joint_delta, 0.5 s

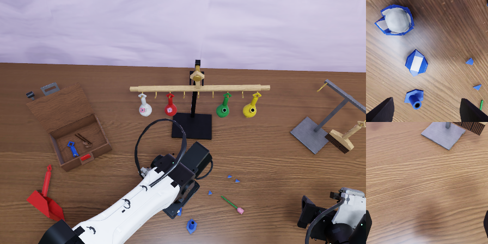R joints -18 24 28 -43 -5 -4, 203 -299 184, 76 -15 -63, -20 -98 0, 96. L joints -40 96 65 -56 0 -89, 231 61 99, 4 -4 -100, 76 -64 5, 61. Camera 66 59 849, 47 -1 -88, 1 -100 2

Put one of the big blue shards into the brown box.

L497517475506499495501
